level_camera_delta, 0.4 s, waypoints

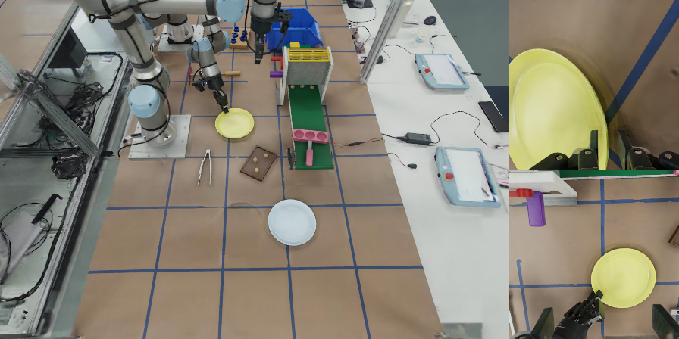R 6 667 889, -11 99 3, -1 3 -100, 88. L -149 975 895, 27 85 -46, -43 53 73, 22. Camera 998, 0 87 50, 100 1 0

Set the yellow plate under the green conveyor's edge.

L500498500500500500498
